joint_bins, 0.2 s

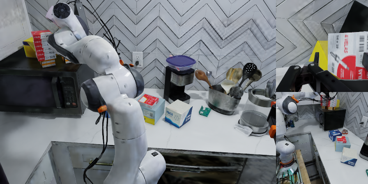R joints 37 10 -10 -77 -24 147 -70, 717 348 522, 87 18 -45, -41 -24 -88, 74. Camera -502 21 835, 86 -5 -51, -5 -100 1

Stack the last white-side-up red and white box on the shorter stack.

128 128 128 128 128 128 128 215
